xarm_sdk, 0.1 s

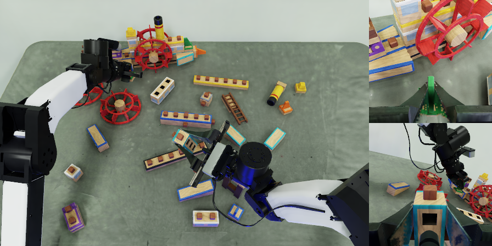R 334 -3 157, 55 83 -7, 79 -49 37, 31. L 643 178 83, 72 -30 -63, -33 -94 7, 6. Camera -7 -8 715, 57 0 -82, 1 -100 0
right.set_servo_cartesian([334.2, -2.7, 156.5, 99.9, -67.8, 137.1])
right.set_gripper_position(303)
left.set_servo_cartesian([643.3, 178.1, 82.6, 173.8, -50.6, -14.6])
left.set_gripper_position(54)

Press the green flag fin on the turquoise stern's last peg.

right.set_servo_cartesian([334.2, -2.7, 156.5, 99.8, -67.8, 137.3])
right.set_gripper_position(0)
left.set_servo_cartesian([600.0, 152.6, 95.1, 155.0, -38.2, 2.4])
left.set_gripper_position(0)
